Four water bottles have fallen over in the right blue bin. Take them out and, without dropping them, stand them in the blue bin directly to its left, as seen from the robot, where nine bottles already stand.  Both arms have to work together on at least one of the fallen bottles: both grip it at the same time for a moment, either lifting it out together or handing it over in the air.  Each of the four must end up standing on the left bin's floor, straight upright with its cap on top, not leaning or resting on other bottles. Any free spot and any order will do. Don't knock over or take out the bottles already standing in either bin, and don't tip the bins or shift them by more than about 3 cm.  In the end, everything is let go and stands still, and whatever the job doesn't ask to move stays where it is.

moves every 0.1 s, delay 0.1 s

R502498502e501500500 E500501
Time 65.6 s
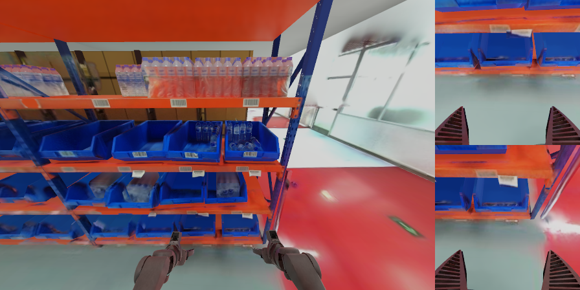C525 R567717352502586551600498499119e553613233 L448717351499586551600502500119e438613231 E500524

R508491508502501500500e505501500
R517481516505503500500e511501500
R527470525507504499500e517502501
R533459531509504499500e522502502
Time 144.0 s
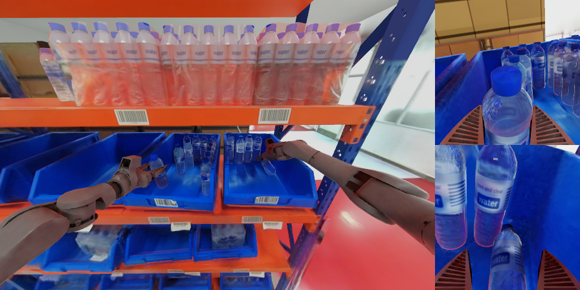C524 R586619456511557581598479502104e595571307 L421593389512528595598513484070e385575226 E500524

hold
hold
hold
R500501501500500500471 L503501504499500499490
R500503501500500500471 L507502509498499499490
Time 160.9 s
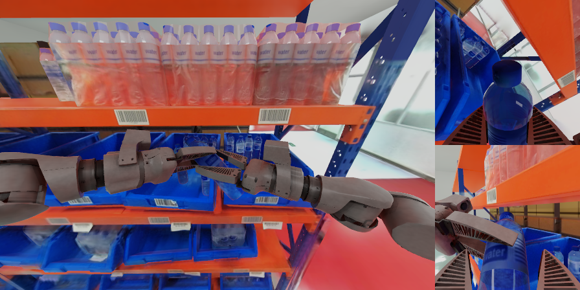C524 R490551334411499545545504589104e625576239 L492550338576522561551421465061e378536216 E500524

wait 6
L496500502501499501490e500503497
L484503510504497503490e501510495
L467508521507494507490e502519493
L451511532509490511490e504529492
L438513540510488513490e505539494
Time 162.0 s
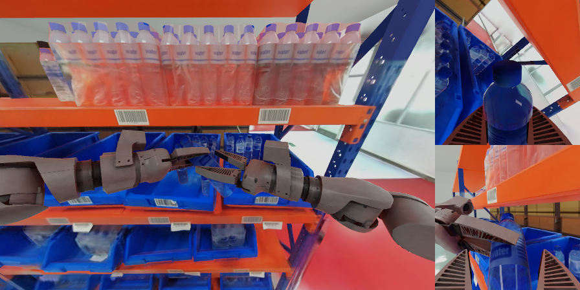C524 R490551334411499545545504589104e625576239 L484553344571523567558427464061e379541215 E500524

L428515545511486514490e508547498
L421518548511484514490e510553503
L421521549509484513490e512556511
L424523549506484512490e514556521
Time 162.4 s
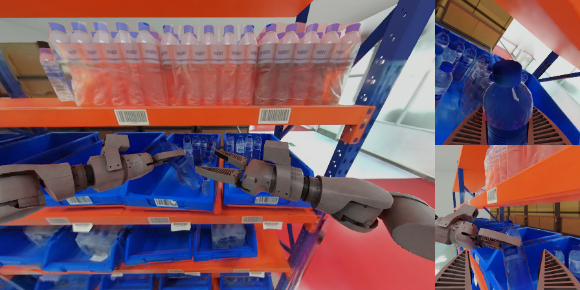C524 R490551334411499545545504589104e625576239 L456563361552526581577444469061e382559216 E500524

L432524548504485511490e515552529
L443523545503487509490e516547533
L456520541501489508490e515540535
L468516535500491506490e514531534
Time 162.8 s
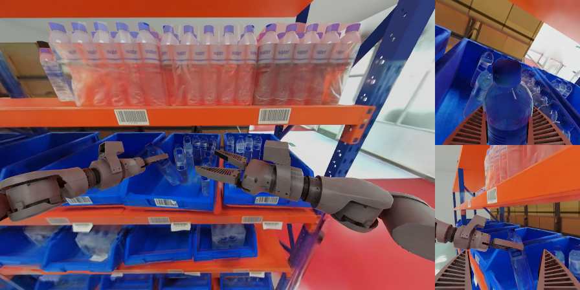C524 R490551334411499545545504589104e625576239 L431576379531530590589457483061e387578226 E500524

L478509527500494505490e511522527
L487504516501496503490e508513517
L493500507e504506506
L497500501
